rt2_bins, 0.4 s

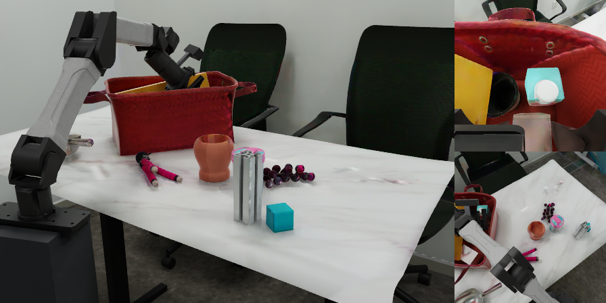R 555 -114 88, 41 -53 -75, -80 -60 -1, 74. Camera -736 -593 432, 91 26 -32, 27 -96 -1

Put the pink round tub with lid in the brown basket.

0 114 132 190 121 122 131 0
